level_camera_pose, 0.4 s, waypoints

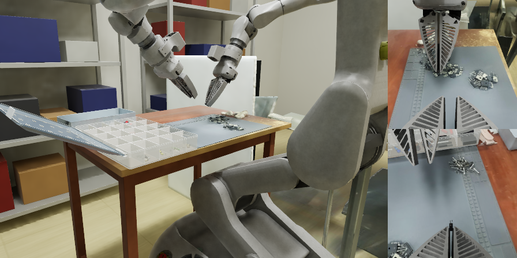R 61 179 1078, -42 85 -32, -55 4 83, 3. L -6 133 986, 53 70 47, 66 0 -75, 15. Camera 260, 0 26 97, 100 -1 0
R515545520458585468445504583003 L499533496553570547566500425015

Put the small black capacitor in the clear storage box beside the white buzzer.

R512544517453580462440503580000 L499535499552571547567501425016
